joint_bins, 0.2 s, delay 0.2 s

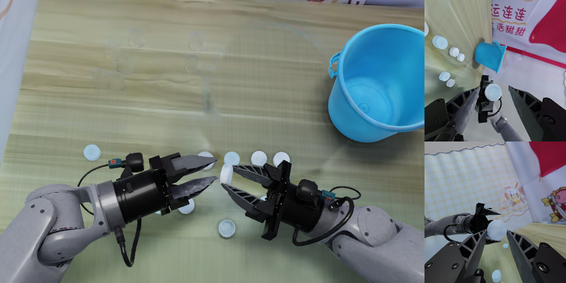R joints -84 -34 27 -99 66 -38 38, 277 -16 182, 37 90 23, 90 -28 -34, 33. L joints 115 -49 -76 -118 -136 40 12, 283 13 188, 34 -93 -14, 35 -2 94, 53. Camera 139 17 862, 28 0 -96, 1 -100 1

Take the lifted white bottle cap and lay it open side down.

125 130 130 120 117 142 111 0 129 134 124 128 135 126 132 177
